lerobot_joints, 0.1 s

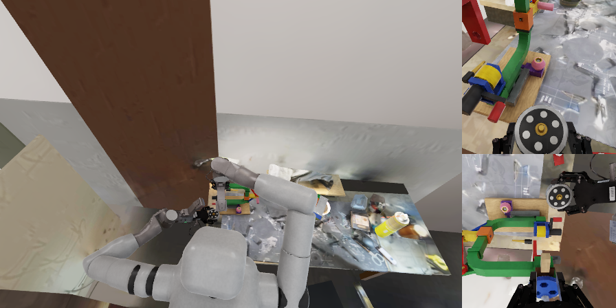R joints 132 4 -122 -81 21 -32 64, 438 37 293, 25 4 -97, -11 99 1, 26. L joints -21 61 50 -111 -42 15 -24, 390 78 78, 34 -80 -50, -92 -40 1, 66. Camera -102 -39 1193, 65 4 -76, 8 -100 2
{"right_j1.pos": 131.9, "right_j2.pos": 3.6, "right_j3.pos": -121.7, "right_j4.pos": -81.4, "right_j5.pos": 20.8, "right_j6.pos": -32.4, "right_j7.pos": 63.8, "right_grip.pos": 37, "left_j1.pos": -20.6, "left_j2.pos": 61.4, "left_j3.pos": 50.5, "left_j4.pos": -111.1, "left_j5.pos": -41.5, "left_j6.pos": 14.6, "left_j7.pos": -24.3, "left_grip.pos": 94}

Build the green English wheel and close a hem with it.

{"right_j1.pos": 132.3, "right_j2.pos": 5.3, "right_j3.pos": -121.8, "right_j4.pos": -83.4, "right_j5.pos": 19.8, "right_j6.pos": -31.6, "right_j7.pos": 62.4, "right_grip.pos": 37, "left_j1.pos": -20.3, "left_j2.pos": 61.8, "left_j3.pos": 50.1, "left_j4.pos": -112.0, "left_j5.pos": -42.2, "left_j6.pos": 14.4, "left_j7.pos": -23.4, "left_grip.pos": 73}
